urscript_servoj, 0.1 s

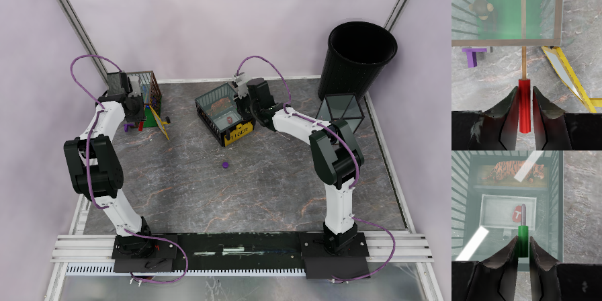R joints 30 117 83 0 -4 -3, 480 -19 129, 70 48 -54, 57 -82 0, 11. L joints 7 104 82 -31 3 3, 448 355 134, 60 3 -80, 6 -100 1, 14. Camera -176 1 949, 50 4 -86, 0 -100 -4
servoj([0.5184, 2.0363, 1.4511, 0.0001, -0.0667, -0.0453]) # right
rq_move(221) # right
servoj([0.1226, 1.8183, 1.4229, -0.5394, 0.0495, 0.0501]) # left
rq_move(214) # left

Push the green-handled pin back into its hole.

servoj([0.5182, 1.9795, 1.4421, 0.0021, -0.0678, -0.0437]) # right
rq_move(255) # right
servoj([0.1179, 1.8637, 1.5135, -0.5788, 0.0342, 0.0395]) # left
rq_move(255) # left
